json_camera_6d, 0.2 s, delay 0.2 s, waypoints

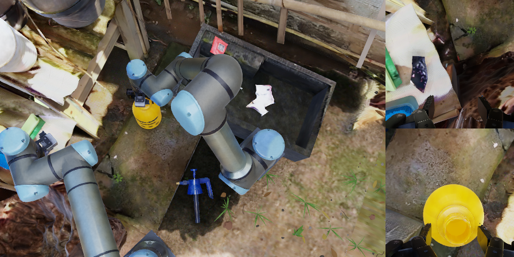R -218 -127 1562, -4 30 95, -100 -4 -3, 67. L -523 130 1191, -16 32 94, 68 72 -13, 64. Camera 1727, 0 -23 -97
{"right": {"position": [-0.218, -0.127, 1.562], "rotation": [-0.025, 0.952, -0.304, -0.999, -0.036, -0.031], "gripper": 0.067}, "left": {"position": [-0.523, 0.130, 1.191], "rotation": [0.713, -0.620, 0.328, 0.684, 0.718, -0.128], "gripper": 0.064}}

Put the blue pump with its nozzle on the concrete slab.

{"right": {"position": [-0.213, -0.134, 1.508], "rotation": [-0.029, 0.948, -0.317, -0.999, -0.042, -0.033], "gripper": 0.067}, "left": {"position": [-0.524, 0.130, 1.191], "rotation": [0.712, -0.621, 0.328, 0.684, 0.719, -0.124], "gripper": 0.064}}
